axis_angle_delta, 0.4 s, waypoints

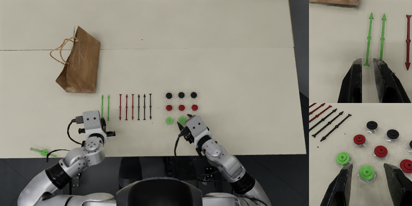R 234 -96 39, 67 46 -59, 57 -82 0, 37. L 241 195 41, 63 9 -77, 12 -99 -2, 12. Camera 149 7 860, 18 0 -98, -2 -100 0

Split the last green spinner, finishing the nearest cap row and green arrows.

right position: 2.6 0.8 1.5; rotation: 0.02 0.01 1.00 32.6; gripper: 3.8
left position: -4.5 8.7 2.2; rotation: 0.06 -0.18 0.98 37.2; gripper: 1.2
